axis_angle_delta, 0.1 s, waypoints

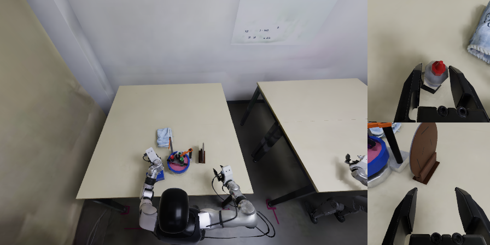R 287 -247 134, 86 35 -36, 37 -93 -1, 48. L 412 210 75, 70 45 -56, 54 -84 -1, 35. Camera -65 -41 1072, 62 1 -79, 0 -100 -2

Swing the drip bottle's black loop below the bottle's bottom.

right position: 0.1 -0.1 0.0; rotation: -0.19 -0.32 0.93 0.5; gripper: 4.9
left position: 0.3 -0.3 0.6; rotation: 0.04 -0.75 -0.66 1.1; gripper: 3.6
